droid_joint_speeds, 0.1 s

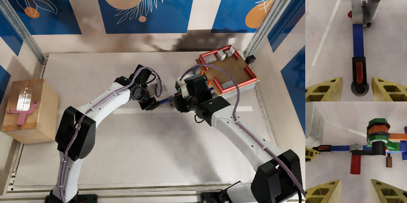R joints 24 88 68 -31 2 3, 376 -140 161, 58 23 -78, 36 -93 -1, 31. L joints -33 128 104 -41 18 33, 415 -25 72, 17 -47 -87, -93 -36 1, 31. Camera -37 -10 905, 48 -1 -88, -2 -100 0

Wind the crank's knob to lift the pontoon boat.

[-0.29, -0.10, 0.26, -0.41, -0.29, -0.19, 0.67, 0.08, -0.29, -0.20, -0.10, -0.07, -0.16, 0.65]
